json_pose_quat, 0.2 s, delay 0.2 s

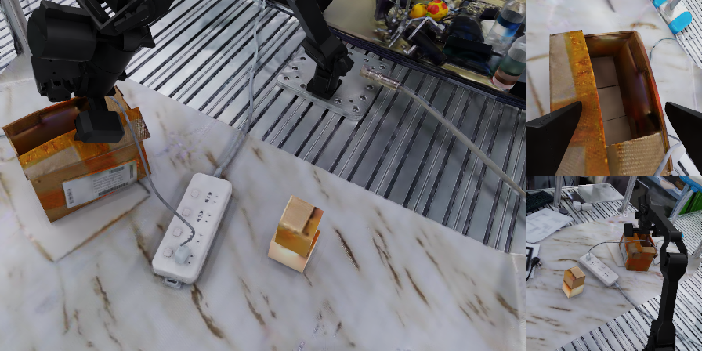R 454 -275 165, 24 -49 -84, -58 -77 28, 86. Camera 762 200 690, -56 -23 -80, -49 87 9
{"arm": {"position": [0.454, -0.275, 0.165], "rotation": [0.210, 0.920, -0.269, 0.194], "gripper": 0.086}}

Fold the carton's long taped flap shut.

{"arm": {"position": [0.452, -0.274, 0.170], "rotation": [0.210, 0.921, -0.266, 0.191]}}
